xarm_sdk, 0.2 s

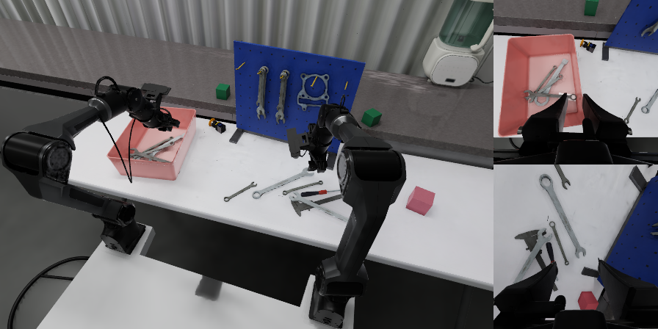R 370 -166 137, 28 18 -94, 86 38 33, 70. L 299 298 203, 57 1 -82, 1 -100 0, 26. Camera -303 -180 765, 66 22 -72, 32 -95 0
right.set_servo_cartesian([369.8, -166.5, 137.2, 160.8, -2.6, 114.8])
right.set_gripper_position(596)
left.set_servo_cartesian([299.5, 297.8, 202.8, -179.7, -34.9, 0.4])
left.set_gripper_position(222)

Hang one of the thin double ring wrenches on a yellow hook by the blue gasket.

right.set_servo_cartesian([354.3, -170.8, 97.2, 178.5, -0.1, 125.6])
right.set_gripper_position(600)
left.set_servo_cartesian([299.7, 297.8, 202.9, -179.7, -35.0, 0.4])
left.set_gripper_position(225)
